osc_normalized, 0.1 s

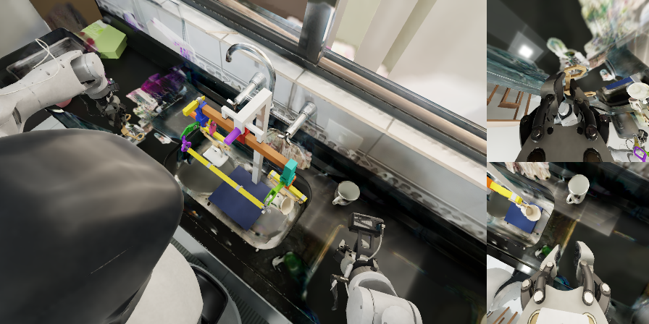R 417 -311 205, 58 28 -77, 43 -90 -1, 27. L 337 571 60, -3 -21 -98, 77 -63 11, 7. Camera 149 -174 931, 35 28 -89, 62 -78 0

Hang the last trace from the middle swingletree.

[0.000, 0.000, 0.000, 0.000, 0.000, 0.000, 0.54, -0.005, -0.059, 0.010, -0.020, -0.049, 0.000, 1.00]
